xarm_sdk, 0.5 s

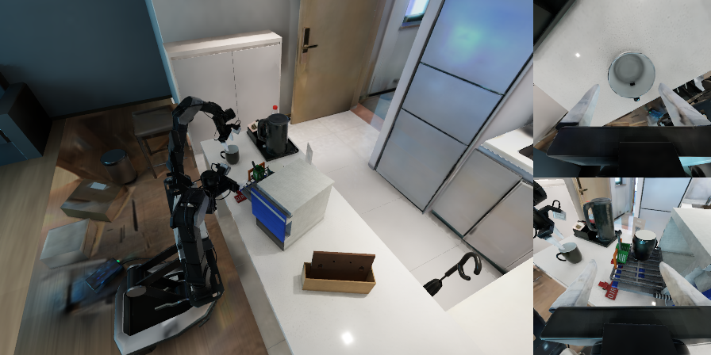R 273 -7 252, 84 51 -18, 52 -85 0, 101. L 338 403 129, 23 -13 -96, -54 -84 -1, 101. Camera 87 -825 1055, 27 66 -70, 93 -38 0
right.set_servo_cartesian([272.7, -7.4, 251.8, -179.6, -79.9, 31.1])
right.set_gripper_position(849)
left.set_servo_cartesian([338.0, 402.8, 129.5, -179.1, -15.5, -32.7])
left.set_gripper_position(846)

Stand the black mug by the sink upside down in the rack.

right.set_servo_cartesian([272.8, -7.5, 251.9, -179.1, -80.0, 30.5])
right.set_gripper_position(850)
left.set_servo_cartesian([340.5, 396.6, 96.1, -179.8, -15.2, -32.4])
